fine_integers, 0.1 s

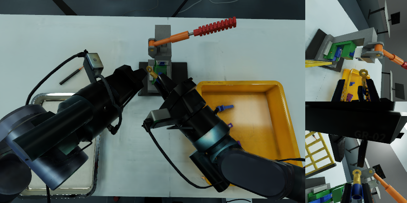R 308 -8 222, 77 64 -3, 30 -31 90, 15. L 315 52 227, 69 -52 -50, 23 -50 84, 31. Camera 139 14 612, 29 0 -96, 1 -100 1
30809,-811,22238,12654,16319,19487,1483,31490,5214,22746,20595,7064,7069,3093

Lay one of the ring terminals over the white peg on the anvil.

30807,-810,22235,12656,16315,19495,0,33059,6454,22032,21940,6009,7920,3164
